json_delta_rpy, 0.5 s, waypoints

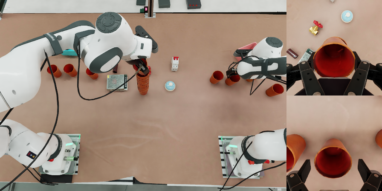R 421 -528 77, 0 0 -100, -1 -100 0, 88. L 348 53 357, 16 -23 -96, -80 -60 1, 68. Camera -39 29 1061, 32 2 -95, 1 -100 -1

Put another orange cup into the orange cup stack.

{"right": {"position": {"x": 1.8, "y": 0.9, "z": -16.4}, "rotation": {"roll": 0.3, "pitch": 0.2, "yaw": -0.1}}, "left": {"position": {"x": 0.8, "y": -0.1, "z": -16.3}, "rotation": {"roll": 1.4, "pitch": 0.8, "yaw": 0.0}, "grip": 0.32}}
